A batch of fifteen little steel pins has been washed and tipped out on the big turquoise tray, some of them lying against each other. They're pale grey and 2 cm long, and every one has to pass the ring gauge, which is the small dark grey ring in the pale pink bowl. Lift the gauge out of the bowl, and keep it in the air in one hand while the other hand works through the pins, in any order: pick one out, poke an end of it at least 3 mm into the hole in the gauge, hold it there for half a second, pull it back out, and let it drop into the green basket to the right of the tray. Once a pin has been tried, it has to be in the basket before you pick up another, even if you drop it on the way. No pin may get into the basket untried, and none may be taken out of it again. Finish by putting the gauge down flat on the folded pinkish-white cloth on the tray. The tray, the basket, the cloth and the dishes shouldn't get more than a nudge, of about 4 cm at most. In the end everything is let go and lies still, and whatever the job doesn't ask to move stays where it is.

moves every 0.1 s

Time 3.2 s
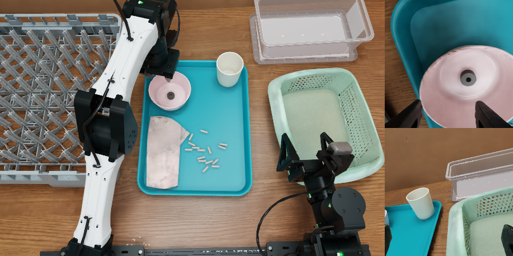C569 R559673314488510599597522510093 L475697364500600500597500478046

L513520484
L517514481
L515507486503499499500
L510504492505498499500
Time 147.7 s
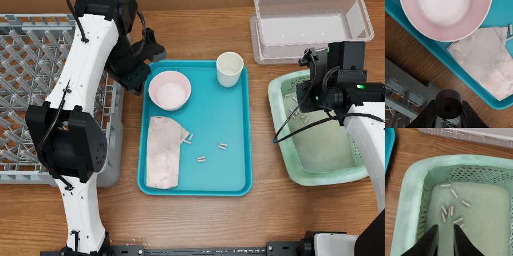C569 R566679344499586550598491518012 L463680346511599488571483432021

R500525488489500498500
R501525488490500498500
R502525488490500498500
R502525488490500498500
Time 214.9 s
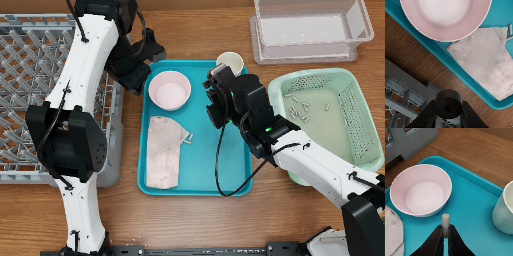C569 R511682344454559566583501556004 L463681346511599488571483432021

R583513496478518492496
R581506500480518493496
R580500503483519492496
R581498503485519491496
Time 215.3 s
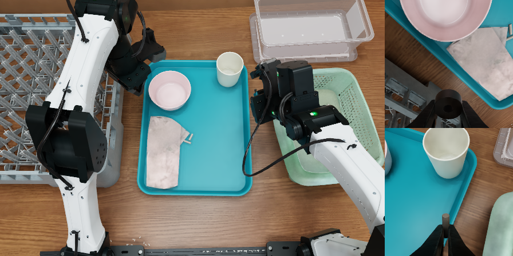C569 R539681342475577559594503535004 L463681346511599488571483432021

R582500502486519490496
R586502502486520488496
R578504502488518488496
R570508502489516488496
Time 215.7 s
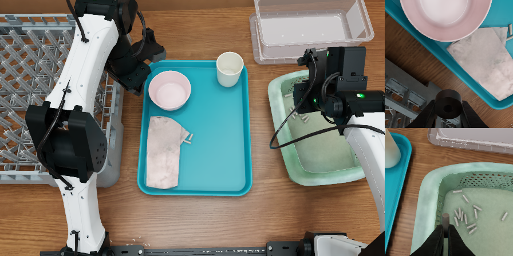C569 R565675343495583556599496514004 L463681346511599488571483432021

R530529496486506492514
R496546491482497495513
R487545491484495497509
R492539491486496498500
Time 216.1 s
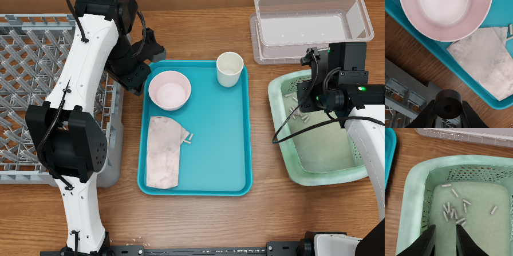C569 R566677343499586551599492514016 L463681346511599488571483432021

R502533491488500498500
R503532491488500499500
R503532491488500499500
R503532492488500499500
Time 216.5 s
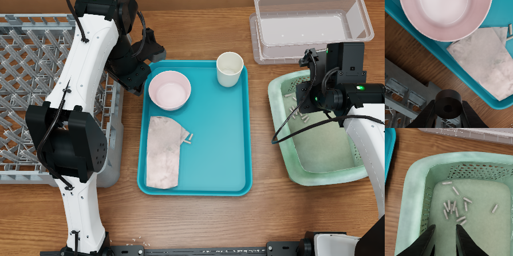C569 R566680342499587549599492515016 L463681346511599488571483432021

R503528493490501499500
R503519494493501499500
R502510496497501500500
R501503499
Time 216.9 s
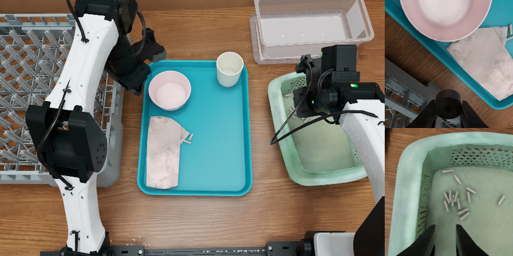C569 R566685340500591542599493515016 L463681346511599488571483432021

hold
hold
hold
R481501496497493497500
R462502491493486494500
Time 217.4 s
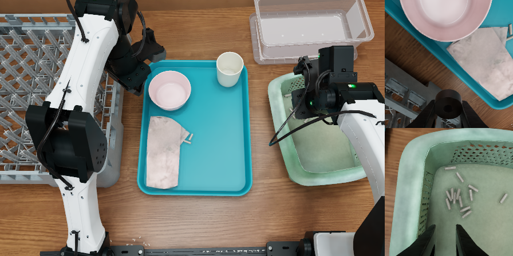C569 R563687339500592539598492519016 L463681346511599488571483432021

R439503486489476490500
R427499489490470489500
R422501492492467490500
R422506492492467491500
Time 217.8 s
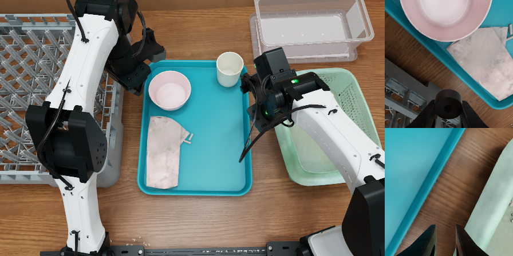C569 R538691331500598522584488553016 L463681346511599488571483432021

R424516490491468492500
R424521490490468494500
R423525489490467496500
R421526487489467498500
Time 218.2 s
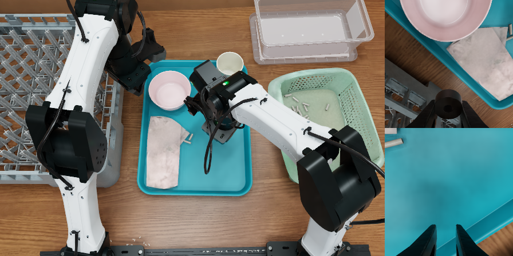C569 R513701326504600509558491581016 L463681346511599488571483432021

R430527488490471501500
R439528490491475503500
R462522495494484504500
R478516498497491504500
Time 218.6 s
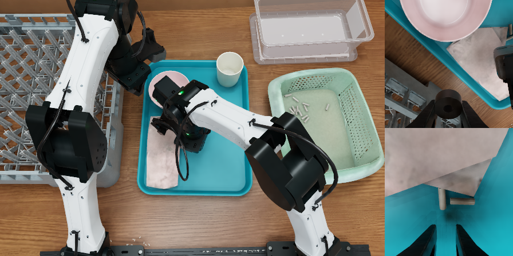C569 R498712322505600499537499593016 L463681346511599488571483432021

R487508501499496505500
R490506502500498504500
R493508499499498503500
R495509497498499502500
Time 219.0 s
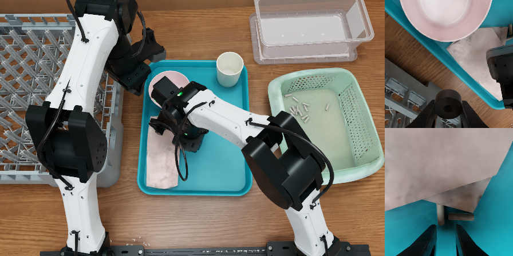C569 R496714324503600501535498594016 L463681346511599488571483432021

R496508496
R496506496
R496504496
R496503496
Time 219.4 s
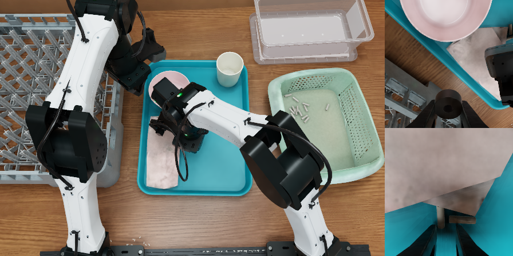C569 R497715323503600501535498594016 L463681346511599488571483432021

R496503496
R496503496
R497502497
R498502497
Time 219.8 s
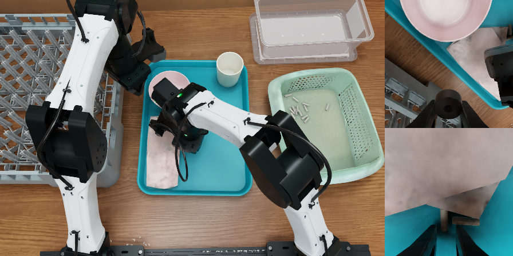C569 R496716323502600499535500594016 L463681346511599488571483432021

R498501498
hold
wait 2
R498500501
R498500502501499501500
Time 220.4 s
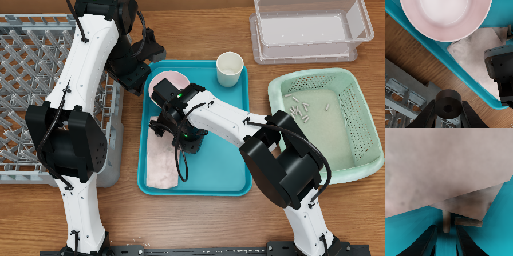C569 R496716323501600499535500594016 L463681346511599488571483432021

R498500501501499501483
R498500501501499501483
hold
hold
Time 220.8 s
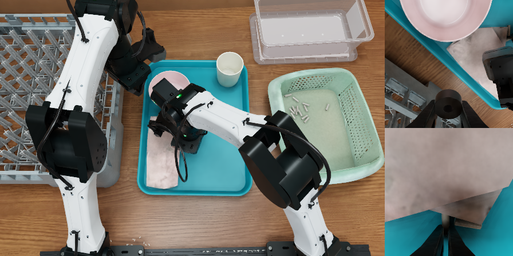C569 R495716323501600500534500594004 L463681346511599488571483432021

hold
R503498498500501499496
R504496496499501499496
R505492496
R505488497
R502481499502500501496
R500474501504501503496
R497461505507502507496
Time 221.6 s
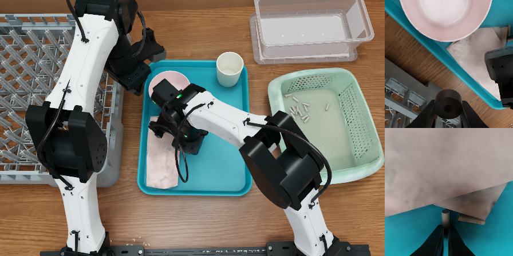C569 R496715322501600499534500594004 L463681346511599488571483432021

R494448507510503510496
R488447514519508521496
R484453518526512530496
R486462516526515535496
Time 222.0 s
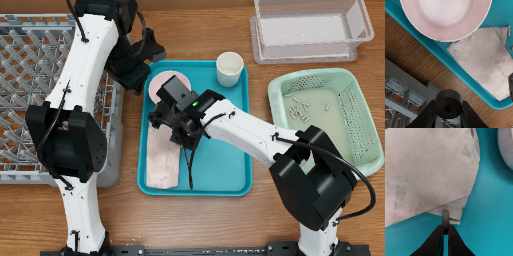C569 R490704327477594523540488591004 L463681346511599488571483432021

R490470514523516535496
R491475513520515536496
R492477513518515538496
R491478514517513539496
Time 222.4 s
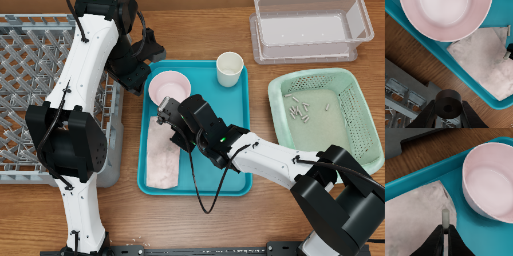C569 R483697333444564553556483581004 L463681346511599488571483432021

R491479516515512540496
R483485521513509539496
R476500525509507535496
R468513526501505521496
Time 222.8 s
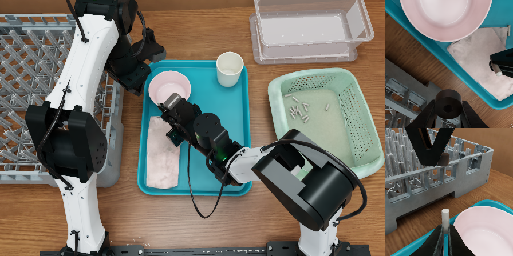C569 R475692340429522567567493574004 L463681346511599488571483432021

R462511528496504511496
R464484524499503509496
R474470518501504508496
R489476512501505505496
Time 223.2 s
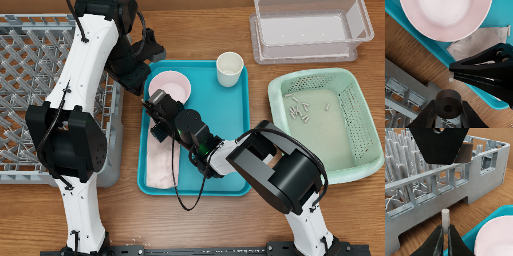C569 R465695343427521565566498575004 L463681346511599488571483432021

R496482511501505504496
R498482511501505504496
R499482511501504504496
R498481511501504505496
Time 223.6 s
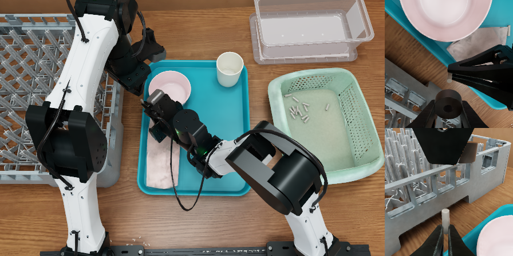C569 R465695343427521565566498575004 L463681346511599488571483432021

R498481511502504505496
R499483509502504504496
R501488506501503503496
R501491503
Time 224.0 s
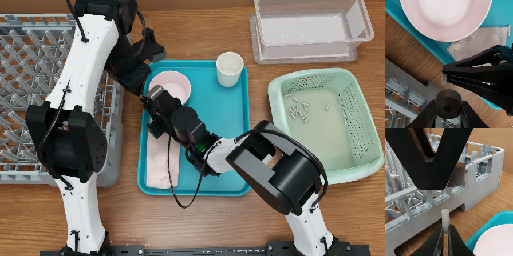C569 R464692346429519568569500572004 L463681346511599488571483432021

R500492502
R500492501
R500493501
R500494500
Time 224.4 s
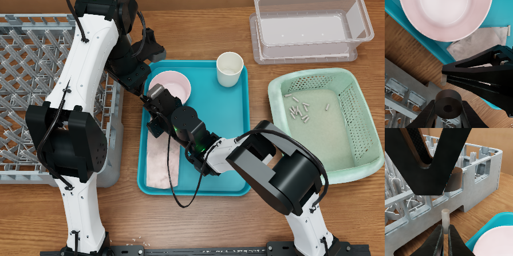C569 R464691346429518568569500572004 L463681346511599488571483432021

R500495500
R500497500
hold
hold
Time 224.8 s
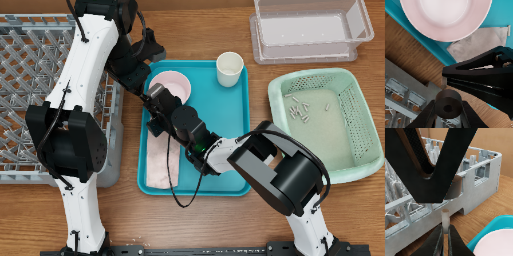C569 R464690346429517568569500572004 L463681346511599488571483432021

hold
R502499500500500498496
R504498500500500497496
R503494499501500497496
R502492498502499497496
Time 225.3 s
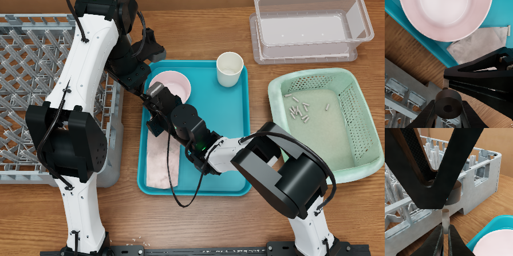C569 R464689346429519568569500572004 L463681346511599488571483432021

R502494499502499497496
R501496499502499498496
R501497499
R501496499502499499496
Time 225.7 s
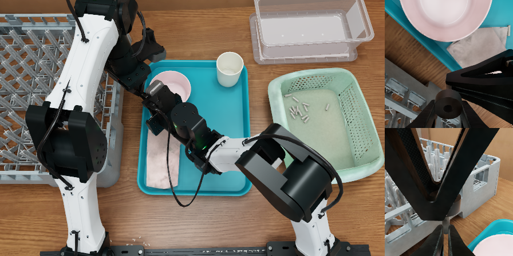C569 R465686346429518568569499572004 L463681346511599488571483432021

R500493499503499500496
R498492498503499500496
R498495498
R499496499
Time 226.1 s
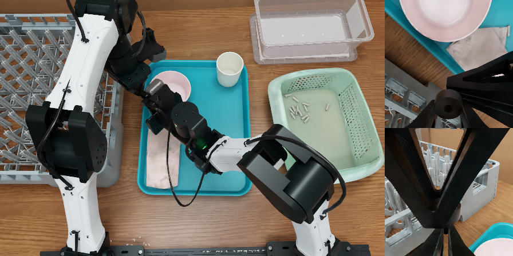C569 R465685346429517568569499572004 L463681346512599488571483432021

R500497500
R500497500
R499497500
R500498500
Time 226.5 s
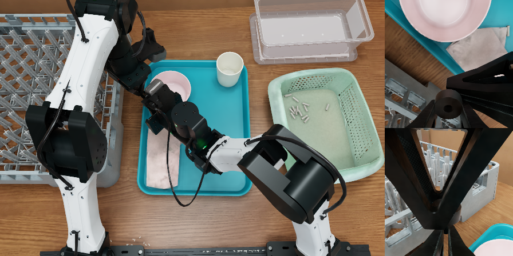C569 R465685346429517568569498572004 L463681346512599488571483432021

hold
hold
hold
hold
hold
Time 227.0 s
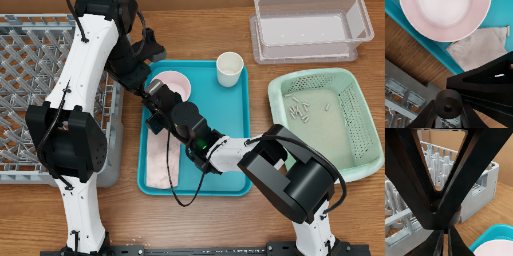C569 R465684346429517568569497572004 L463681346512599488571483432021

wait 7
R500504499499500499496
R501508499498500497496
R502513498496500496496
R502517498495500494496
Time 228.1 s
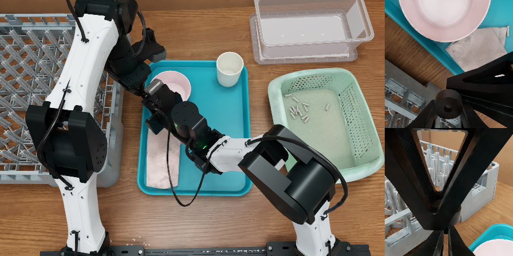C569 R465685346429518568569497572004 L463681346512599487571483432021

R503521497494500493496
R503523497494500493496
R526515498487504495496
R548510498479508497496
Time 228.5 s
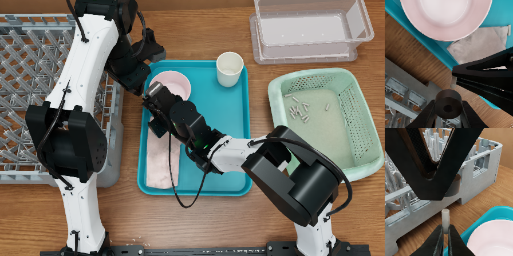C569 R469690344432531567570498572004 L463681346511599488571483432021

R571501498473514501496
R582500499470518503496
R584504496468520504496
R583507494468521504496
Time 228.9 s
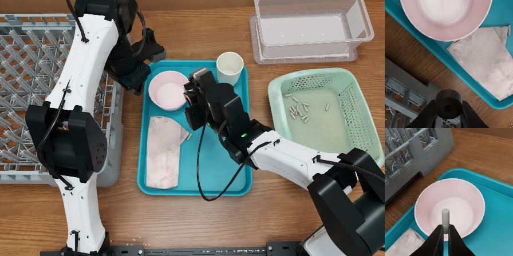C569 R496685345447551568583515553004 L463681346511599488571483432021

R582507493470523505496
R581505493472525505496
R580504494474527504496
R578500497476528503496
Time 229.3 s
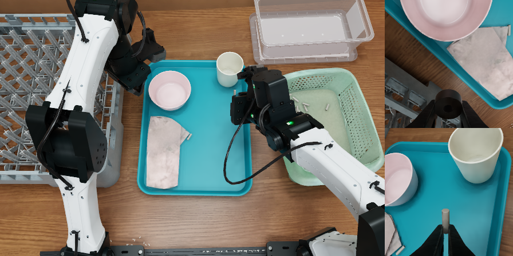C569 R527686342467572561594527519004 L463681346511599488571483432021

R577492502481529503496
R578490503484530502496
R579491502485532501496
R580493502486533499496
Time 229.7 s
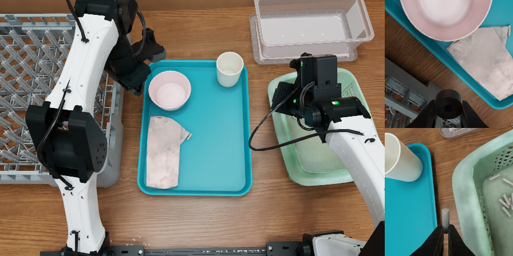C569 R554681342486583555594527482004 L463681346511599488571483432021

R573495503489531498496
R566500502491528497496
R528521496488514497514
R494538490485502498510
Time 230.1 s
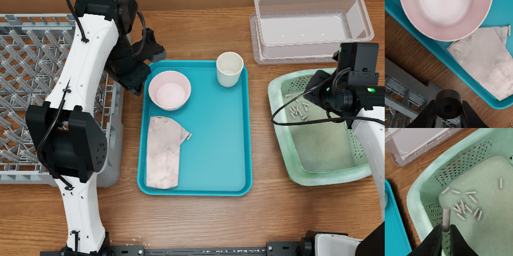C569 R570677343501585552588524460011 L463681346511599488571483432021

R484537491486498500506
R490531491488499500500
R499527491490502500500
R500526491490502500500
